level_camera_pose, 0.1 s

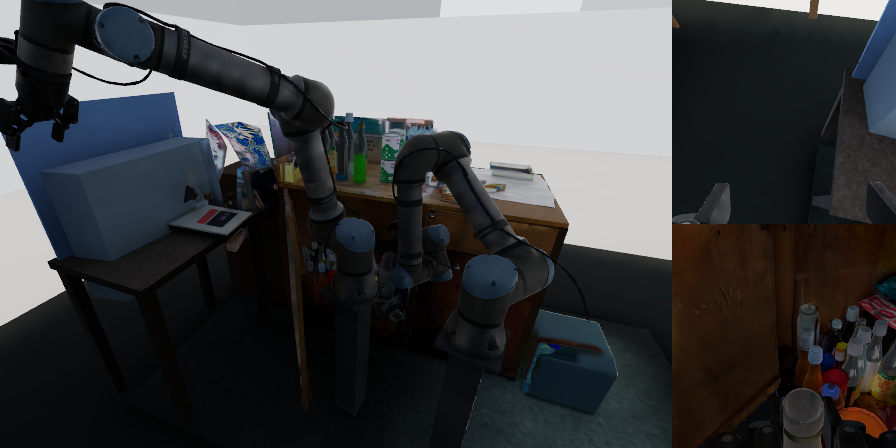R 148 688 1146, -69 49 53, 62 3 78, 28. L -623 156 680, -51 86 7, 18 3 98, 88. Camera 1201, 0 45 89, 100 0 0
R537672537431549553562503578028 L344539420449586507518503598088

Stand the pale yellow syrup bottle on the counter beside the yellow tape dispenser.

R533662531429547552560501580000
